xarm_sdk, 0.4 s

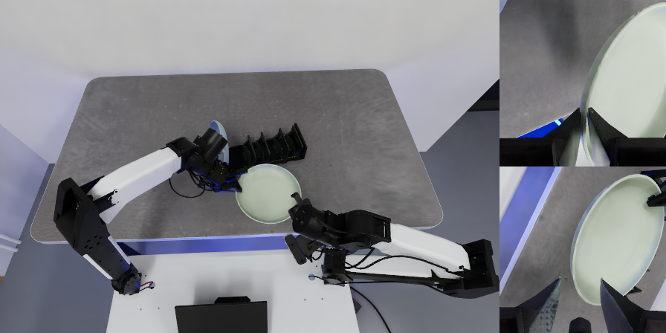R 122 -181 177, 51 29 -81, 69 42 59, 35. L 227 -26 139, -9 -55 -83, -6 -83 55, 6. Camera -123 -50 870, 51 -2 -86, -5 -100 0
right.set_servo_cartesian([121.8, -181.2, 176.9, 143.8, 0.8, 120.6])
right.set_gripper_position(366)
left.set_servo_cartesian([227.1, -26.5, 138.6, 146.4, 2.2, -5.8])
left.set_gripper_position(65)

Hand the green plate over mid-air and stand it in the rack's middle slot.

right.set_servo_cartesian([123.0, -179.5, 179.4, 142.9, -0.1, 120.0])
right.set_gripper_position(368)
left.set_servo_cartesian([230.8, -28.5, 142.1, 145.8, 0.6, -5.2])
left.set_gripper_position(0)
